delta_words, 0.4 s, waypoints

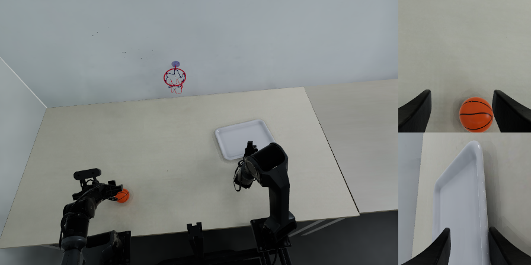R 234 934 490, 36 49 80, 12 82 -56, 36. L -369 829 295, -11 79 61, 98 0 18, 61. Camera 976, -1 84 54, 100 2 0

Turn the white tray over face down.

R left 2 up 16 away 10 tipaway 1 ccw 1 close 36 L right 22 down 4 away 15 tipaway 2 cw 6 close 1
